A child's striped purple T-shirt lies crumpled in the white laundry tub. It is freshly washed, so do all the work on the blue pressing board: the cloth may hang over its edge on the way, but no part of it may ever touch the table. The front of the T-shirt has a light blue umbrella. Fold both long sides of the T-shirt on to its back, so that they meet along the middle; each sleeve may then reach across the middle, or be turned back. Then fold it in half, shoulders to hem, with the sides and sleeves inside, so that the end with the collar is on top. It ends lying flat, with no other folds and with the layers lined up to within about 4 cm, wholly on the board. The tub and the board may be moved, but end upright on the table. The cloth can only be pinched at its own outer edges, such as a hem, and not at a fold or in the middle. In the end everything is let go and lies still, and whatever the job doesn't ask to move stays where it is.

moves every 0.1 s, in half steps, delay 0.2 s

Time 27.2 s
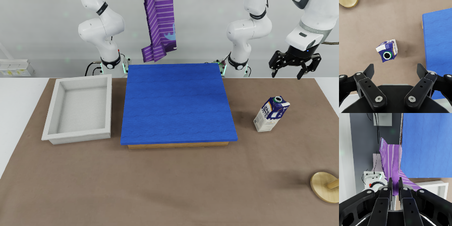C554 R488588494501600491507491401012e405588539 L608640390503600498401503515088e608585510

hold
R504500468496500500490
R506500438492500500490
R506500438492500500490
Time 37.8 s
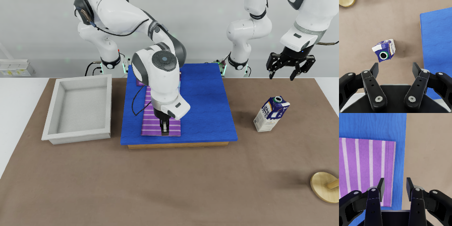C554 R494679359500600498505498400042e432606463 L602642391503600499401504514057e607585511

R464486536506518500500 L418526540498492504487
R462484538506520498500 L412526542496490504500
R458482538504520498500 L410528544496490502500
R458480536504520498500 L412528542496490502500
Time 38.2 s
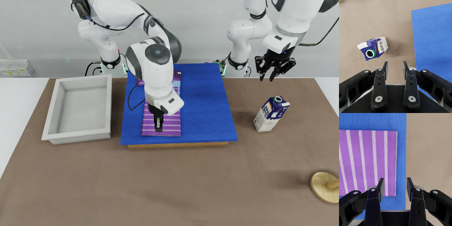C554 R489676362499600499499499400042e429602466 L590645395503600500401503511034e605585513

R460480534502520496500 L412528544498490502500
R462480532502520496500 L412528542498490504500
R464482530502520496500 L414528540498492504500
R464482530502520496500 L414528540498492504500
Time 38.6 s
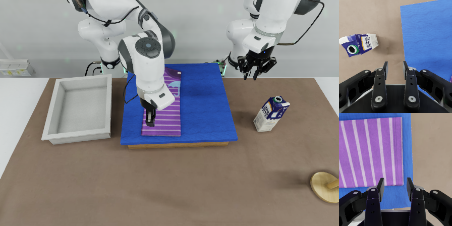C554 R482673366498600499492499400042e426597472 L577649400504600499400504508034e604585516

R464482528502520496500 L412528540498490504500
R466482528500520496500 L414528540498490504500
R466480528500520496500 L414528540498490504500
R466478528500520496500 L414528542498490504500
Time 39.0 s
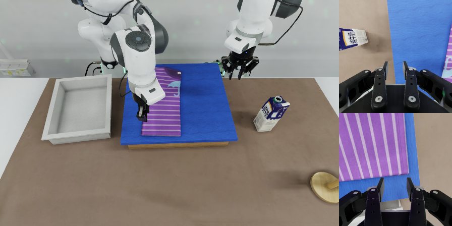C554 R475671370498600500484500401042e423594477 L563653404503600499400503505034e602585518

R466478528500520496500 L416528540498490504500
R466478528500520494500 L414528538498490504500
R466478528500520494500 L412530538500490504500
R466478526500520494500 L412530536500490504500
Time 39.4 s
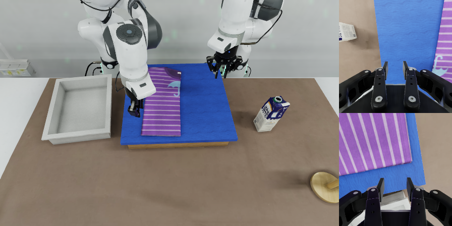C554 R469668374497600500477499403042e420591482 L551656410503600499400503501034e601586518

R466478526500520496500 L410532534502492504500
R468478526500520496500 L408534532502492504500
R470478526500520494500 L408534530502492506500
R468476526502520494500 L404534528504490506500
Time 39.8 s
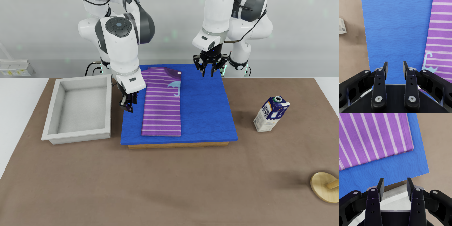C554 R462665377497600500469499405042e418588488 L538659415504600498400504497034e600586518

R466476528502520494500 L404532528504490504500
R466476528502518494500 L404530528504492504500
R462476532502520496500 L402526526504492504500
R458476536502522496500 L402526522502492504500
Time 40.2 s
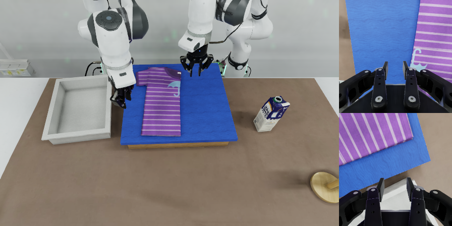C554 R455663380498600499462499407042e416586493 L525664421502600498400502493034e598586515

R460476536502522496500 L410524518502492502500
R448476544502526496500 L412524516500494500500
R438478550504530494500 L410524514500494500500
R438480552504530494500 L416522512
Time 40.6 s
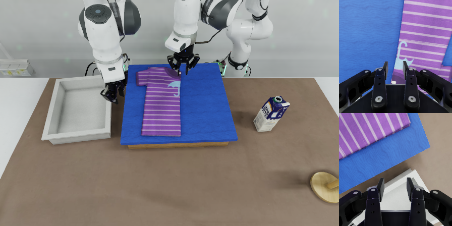C554 R448661384497600499454498411042e414585500 L512668426501600499401501489034e597586510

R432482554502530494500 L416522514502494500500
R432482556502530494500 L416522514502494500500
R432482556502532494500 L414522512
R432482556502532494500 L412524514502494500500
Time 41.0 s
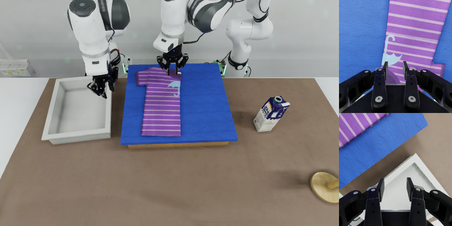C554 R436659390498600499443498418042e411584508 L501671430501600499401501486034e595587502

R430482556502532494500 L410524516502494502500
R432482556502532494500 L410524516502494502500
R432482556502532496500 L410524516
R430480554502532496500 L410524516500494502500
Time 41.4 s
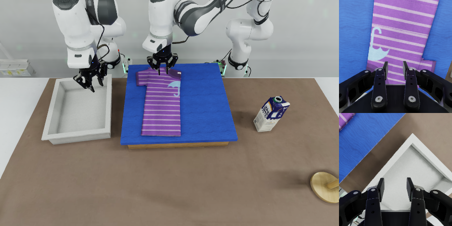C554 R423659398498600499431498427042e409583517 L490674434501600500401501483034e592590493

R430480552502532496500 L412524516502494500500
R428478552500532496500 L412524518502494500500
R426478552500532498500 L414524516502494500500
R430478550500530498500 L420522514502494500500
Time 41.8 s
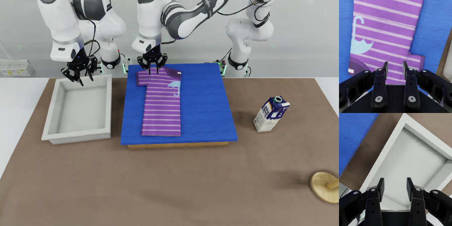C554 R411658405499600500421499438042e408584524 L478678438500600499402500481034e588594485

R448480538500524500500 L440518506500494498500
R456482532500520500500 L450514504
R462482526502518502500 L456512502
R462482524502516502500 L460508500500496498500
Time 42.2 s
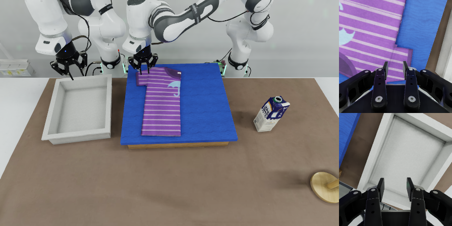C554 R402657411501600499415500448042e408585531 L469681441499600500402499479034e582598480

R466482520502516502500 L464508500
R470482518502514500500 L468508498
R474482516502512500500 L472508498498496498500
R478482516502510502500 L474508498
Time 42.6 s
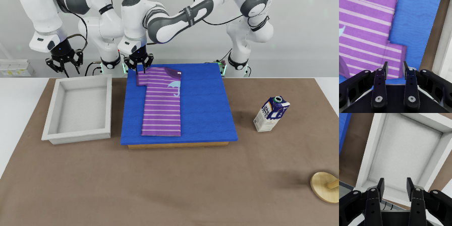C554 R397657414500600500412500453042e408586533 L464682442499600501402499478034e579601478

R478480514500510502500 L476506498
R480480514500510502500 L478506498
R480480514500510502500 L480506496
R486482512502508500500 L484506494
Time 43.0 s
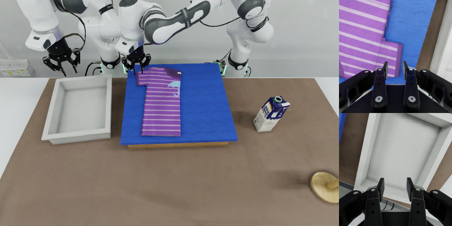C554 R394656415500600500410500456042e408586534 L461683443499600501403499477034e577603477

R490482508502506500500 L488504494
R494482506 L492502492
R494482504 L494502492
R496482504 L494502492
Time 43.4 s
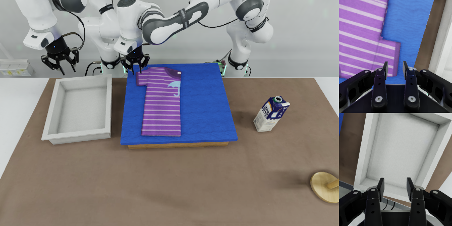C554 R393656416500600500410500457042e408586535 L460683443499600501403499477034e576604476

R496482504 L494502494
R496482502 L494502496
R498484498 L494502498
R500490496 L496502498
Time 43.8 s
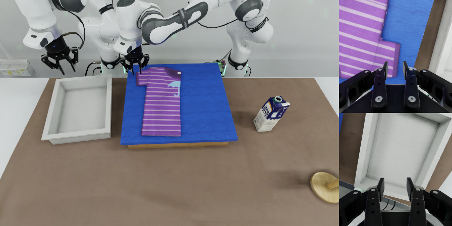C554 R393655417500600500409500459042e408586535 L460683443500600500403500477034e575604476

R502496496
R502500496
R502502496
R502502496
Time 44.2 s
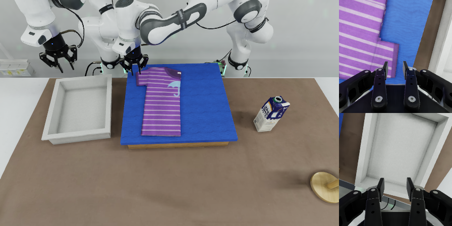C554 R392654417500600500409500459042e408586536 L459684442500600500403500476034e574605475

R502502496
hold
hold
hold
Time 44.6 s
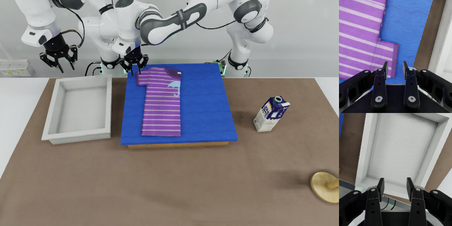C554 R393654417500600500409500459042e407586536 L459683442500600500403500476034e574605475

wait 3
L502518500
L502532500
L502544500
L500544502
L498544502
L496540500
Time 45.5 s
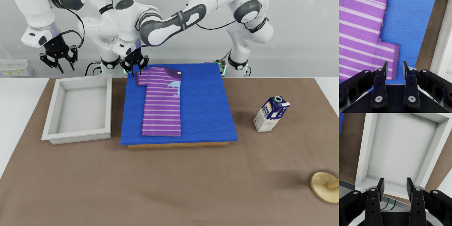C554 R393654416500600500409500459042e407586535 L460687442501600500403501477034e574605475

L496536500
L496532500
L496528500
L498528500
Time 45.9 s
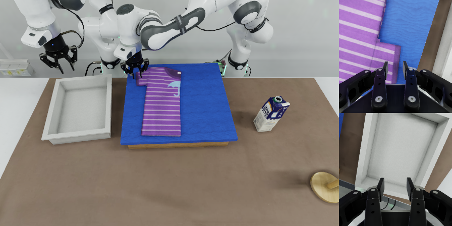C554 R393654416500600500409500459042e407586535 L460691443501600500403501477034e574606474

L498530500
L496528500
L496524500
L496518500
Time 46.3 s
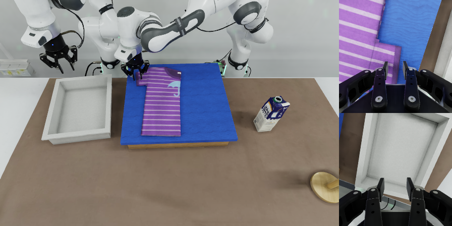C554 R393654416500600500409500459042e407586535 L460693443501600500403501477034e574606474

L496514500
L496512500
L496512500
L498512500
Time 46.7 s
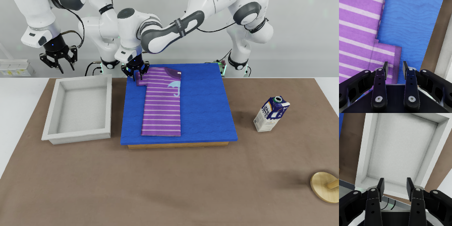C554 R393654416500600500409500459042e407586535 L460694443501600500403501477034e573606474

L500508500
L500504500
L500504500
L500504500
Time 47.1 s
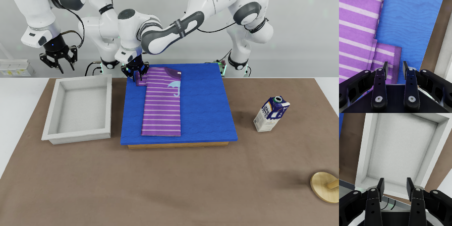C554 R393654416500600500409500459042e407586535 L459695443500600500403500476034e573606474

L500504500
L500504500
L500504500
L502504500
L502504500
L502504500
L502504500
L502504500500498500466
L502504500500498498466
L502504500500498498466
L500508500502500500482
L500506500502500500488
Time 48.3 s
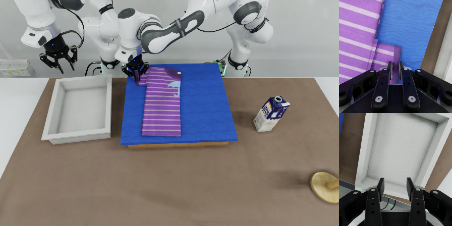C554 R393654416500600500409500459042e407586535 L459695443500600499403500476012e574606474

L500506500502500500488
L500506500502500500488
L502506500
L502506500
L502506500
L502506500
L502506500
L502506500
L502506500
L502506500
L502506500
L502506500
L502506500
L502506500
L502506500
L502506500
L502506502
L502506502
L502506502
L504476502
L504446502
L512414500
L522382502502502500490
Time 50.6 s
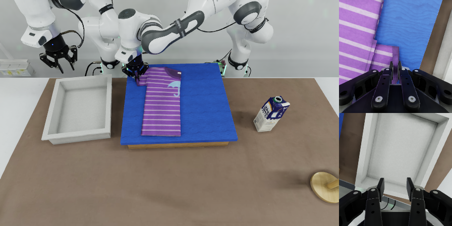C554 R393654416500600500409500459042e407586535 L459694442499600499403499475012e574606474

L538356506502506502490
L552340512504510504490
L568338512506512506490
L576342514506514506490
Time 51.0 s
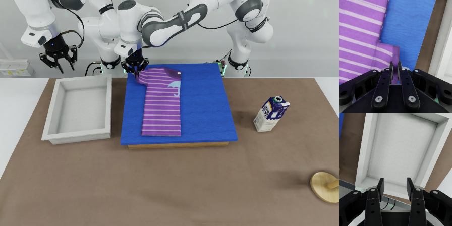C554 R393654416500600500409500459042e407586535 L461681440498600497403497476012e577602478

L588354516506516506490
L594366520504516506490
L602376524504518508490
L606382526502518508490
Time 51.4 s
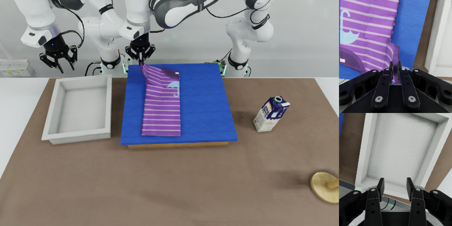C554 R392654416500600500409500459042e407586535 L470660438493600499402493481012e586594486

L612386526500518508490
L614390528500518508490
L620400528498518510490
L624408528498520512490
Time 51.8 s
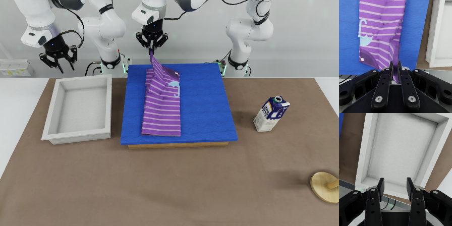C554 R392654416500600500409500459042e407586535 L484645438488599500401488488012e594588501

L618422530498518512490
L608432532498518510490
L590444536500516510490
L584460538500518512490
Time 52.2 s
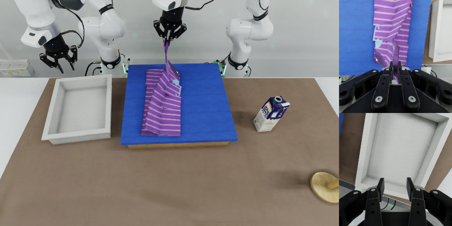C554 R392654416500600500409500459042e407586535 L501633436483599499402483495012e599586517

L584470538502520514490
L574478538502520512490
L574494540502520514490
L570506542500520514490
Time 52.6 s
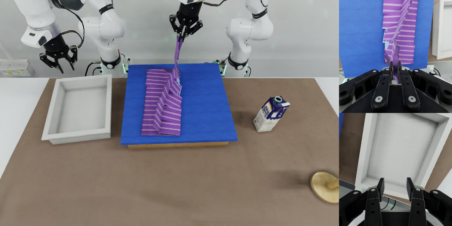C554 R392654416500600501409500459042e407586535 L515630435480598499402480501012e603586527

L566512544500520514490
L542506544500516514490
L530502542498514514490
L522500540498514514490
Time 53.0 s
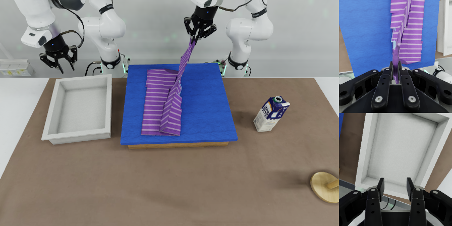C554 R392654416500600501409500459042e407586535 L527634435477597500403477506012e606588534

L518498538498514514490
L516496536500514514490
L510492534500514514490
L504490534500512514490
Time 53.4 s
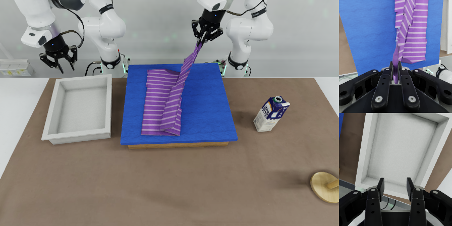C554 R393654416500600500409500459042e407586535 L533637435475597500403476508012e608589538

L500488534498512514490
L498488534498512512490
L500486534498512512490
L496484534500512512490
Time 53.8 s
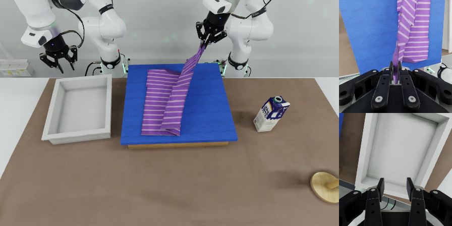C554 R393654416500600500409500459042e407586535 L536639435474597500404474510012e609589540

L492482532500510512490
L486478532500510512490
L482478532500510512490
L480476532500510512490
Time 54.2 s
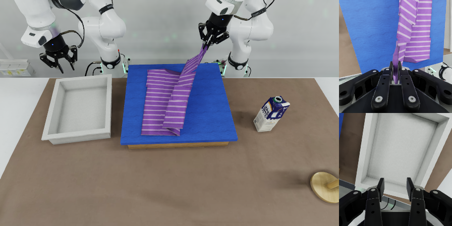C554 R393654416500600500409500459042e407586535 L538640435474596500404474510012e609590542

L480476532500510512490
L488480528498508508490
L494486522500506504490
L500494516
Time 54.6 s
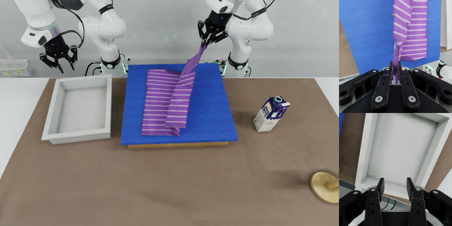C554 R393654416500600500409500459042e407586535 L536638438470595500406470514012e610590543

L500498508
hold
L500504496
L498502496
